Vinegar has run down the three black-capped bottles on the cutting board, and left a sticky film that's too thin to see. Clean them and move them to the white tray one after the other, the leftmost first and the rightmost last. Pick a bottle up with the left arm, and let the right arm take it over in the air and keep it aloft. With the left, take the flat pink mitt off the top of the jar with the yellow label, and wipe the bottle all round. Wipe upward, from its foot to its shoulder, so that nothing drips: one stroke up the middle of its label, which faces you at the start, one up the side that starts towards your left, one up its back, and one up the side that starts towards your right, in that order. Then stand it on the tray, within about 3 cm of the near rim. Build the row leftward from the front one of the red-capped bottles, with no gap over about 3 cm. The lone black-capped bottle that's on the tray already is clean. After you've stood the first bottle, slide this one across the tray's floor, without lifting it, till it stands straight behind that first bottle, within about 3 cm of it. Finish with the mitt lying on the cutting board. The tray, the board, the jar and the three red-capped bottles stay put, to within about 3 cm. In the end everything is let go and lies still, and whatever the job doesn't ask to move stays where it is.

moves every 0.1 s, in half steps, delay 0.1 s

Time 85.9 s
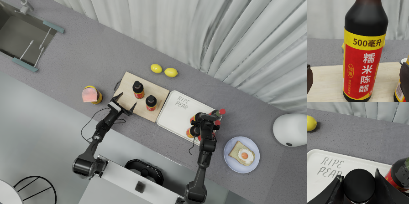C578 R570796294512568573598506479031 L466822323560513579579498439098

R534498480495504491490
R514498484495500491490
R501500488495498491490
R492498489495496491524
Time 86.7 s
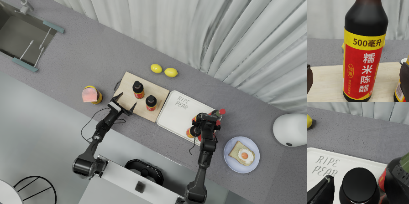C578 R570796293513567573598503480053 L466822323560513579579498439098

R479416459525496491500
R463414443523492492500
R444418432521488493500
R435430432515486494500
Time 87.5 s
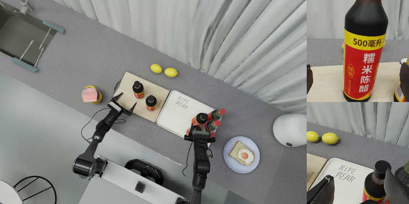C578 R554773276506550586600501492066 L466822323560513579579498439098

R440460450515484499513
R440460450516484501500
R441460452517482502500
R442462454517482502500
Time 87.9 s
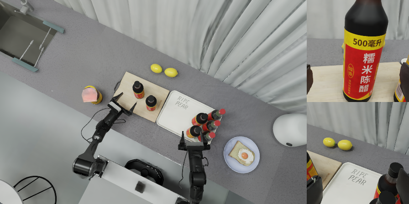C578 R544765266498541591600501502079 L466822323560513579579498439099

R458478472512488501500
R459482474513486502500
R453480471513484502500
R445472464515482503500
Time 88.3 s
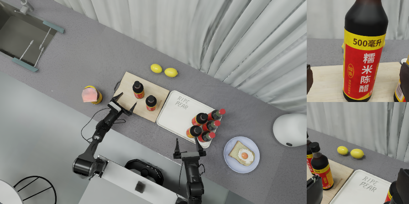C578 R536758259490532594599501510079 L466822323560513579579498439099

R458482477511486503500
R458482477512486505500
R452482473514482504500
R444476466516480505500
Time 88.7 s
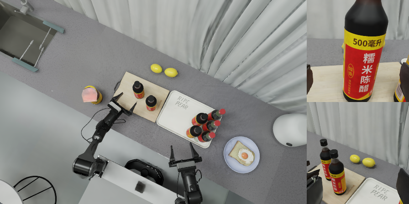C578 R529752251481523595598502519079 L466822323560513579579498439099

R458484479511484503500
R458482479509484504500
R450484474509482504500
R445480468512478505500
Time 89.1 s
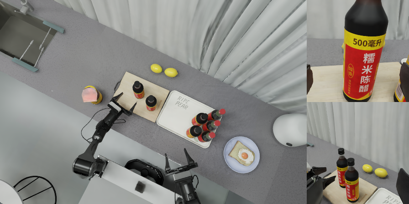C578 R521746244470514594595502530079 L466822323560513579579498439099

R458486481509484504500
R466492486506486503500
R467498493504486503500
R468502494501488502500
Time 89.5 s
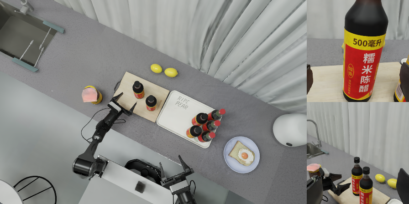C578 R516741236462506592592502538079 L466822323560513579579498439099

R470502498501488502500
R475506504500490500500
R478508509498494501500
R476510510498494501500
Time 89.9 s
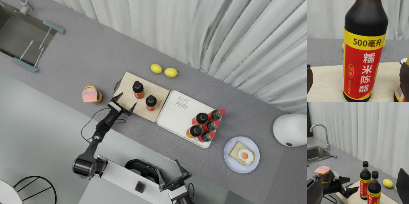C578 R513738232456502590590501544079 L466822323560513579579498439099

R479510511498494501500
R482510514
R481510515497496499500
R483514520
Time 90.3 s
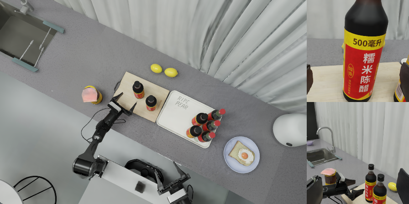C578 R511737229453500588588502547079 L466822323560513579579498439099

R489514522
R490514523
R489516526
R489516526
R489516526
R489516526
R492516527
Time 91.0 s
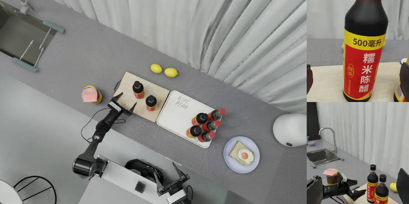C578 R510737229452500588588502548079 L466822323560513579579498439099

R492516527
R490516528
R489516526
R489516526
R492516527
R492516527
R492516527 L524504519504510500500
R489516526 L546508539509520500500
R489516526 L541504535510518502500
R489516526 L544496536510514502500
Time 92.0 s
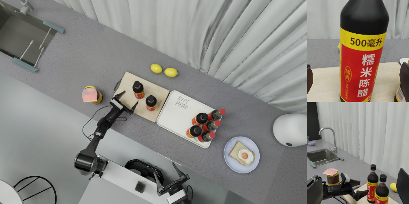C578 R510737229452500588588502548079 L471825327566512574575499434099

R492516527 L547492543509508500500
R492516527 L552488547508506498500
R492516527 L548486545508504498500
R489516526 L533482532505500497500
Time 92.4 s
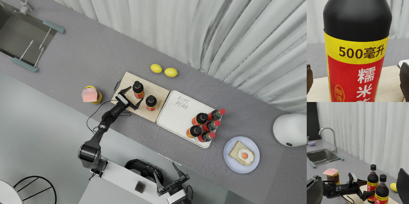C578 R510737229452500588588502548079 L479826334569511571572501430099

R489516526 L518480522
R490516528 L510480511504498498496
R492516527 L505480504
R492516527 L499474503506498499460
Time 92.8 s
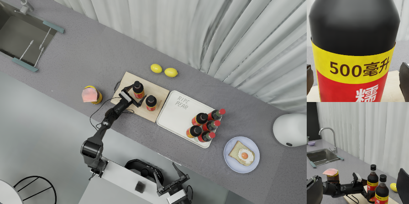C578 R510737229452500588588502548079 L482827337570510571571500430095

R490516528 L492470506509498500460
R489516526 L496448502513498495460
R489516526 L504428495517502489460
R490516528 L504404491519504485460
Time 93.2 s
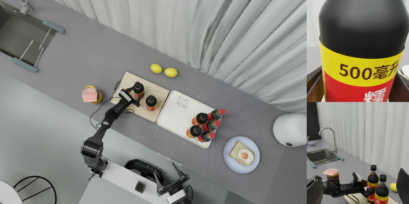C578 R510737229452500588588502548079 L482826337569510572572501431064

R492516527 L504380486525504482460
R492516527 L500364478525504482490
R490516528 L493346470525502482490
R489516526 L497350472527504483490
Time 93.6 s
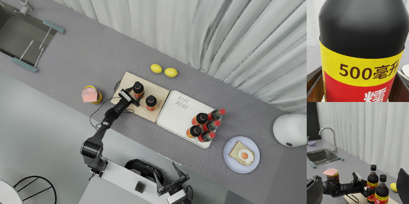C578 R510737229452500588588502548079 L481826337568513572573500432064

R489516526 L500356475528506481490
R490516528 L495346455530500480490
R492516527 L494350458530500480490
R492516527 L496358466530502480490
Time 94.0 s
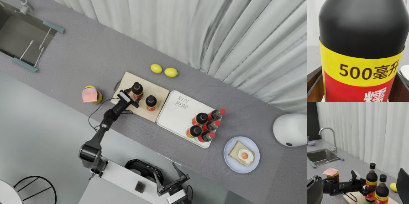C578 R510737229452500588588502548079 L479822334566513574574501433064

R489516526 L493346452531498477490
R489516526 L493356456530498480490
R490516528 L491350439530496480490
R492516527 L497358452532498479490
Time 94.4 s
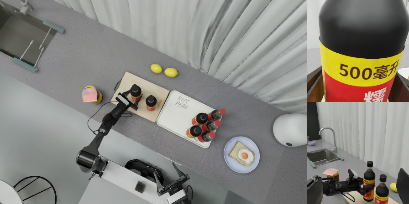C578 R510737229452500588588502548079 L477817329564511576577501436064

R492516527 L494356437533496481490
R489516526 L498364449531498481490
R489516526 L493362440531496481490
R489516526 L497342418532496483490
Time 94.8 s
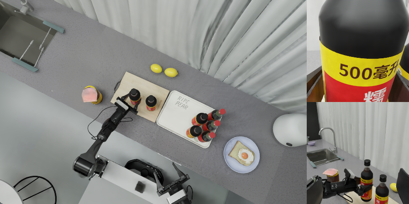C578 R510737229452500588588502548079 L476813323560511579580502440064

R492516527 L499350430532500483490
R492516527 L502362452533504481490
R492516527 L502352440533502481490
R489516526 L502364447532502483490
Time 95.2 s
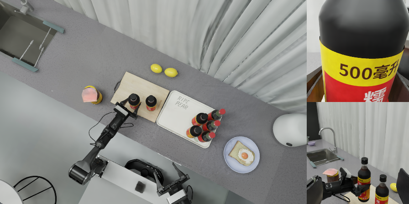C578 R510737229452500588588502548079 L476807315558511581581504442064

R489516526 L509348427528506485490
R490516528 L507354444529508482490
R492516527 L511340431528510485490
R492516527 L505346450531508481490
